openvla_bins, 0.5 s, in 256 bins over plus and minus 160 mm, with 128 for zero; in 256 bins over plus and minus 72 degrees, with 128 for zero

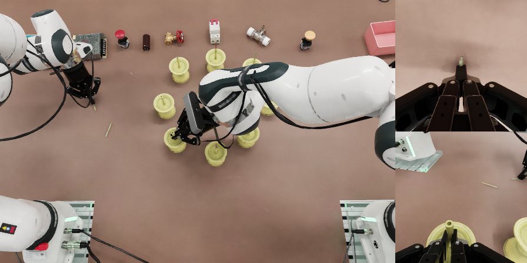R -74 14 1012, -74 39 55, -25 -91 32, 8. L -400 -117 1153, 17 67 72, 95 -31 6, 3. Camera 1051, -4 -32 -95

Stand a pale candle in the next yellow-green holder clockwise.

127 129 130 128 128 128 1 164 132 81 147 163 143 0
